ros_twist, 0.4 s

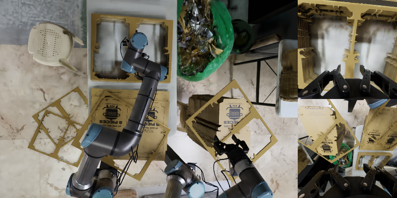R 374 -318 1181, 50 1 -87, -1 100 1, 88. L 875 90 845, 16 0 -99, -7 100 -1, 70. Camera 604 196 2089, -5 -16 -99, 0 -99 16

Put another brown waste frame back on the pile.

right_twist: {linear: {x: 0.000, y: 0.000, z: 0.000}, angular: {x: 0.00, y: 0.00, z: 0.00}}
right_gripper: {position: 0.088}
left_twist: {linear: {x: -0.101, y: -0.013, z: 0.028}, angular: {x: -0.05, y: 0.08, z: 0.62}}
left_gripper: {position: 0.070}
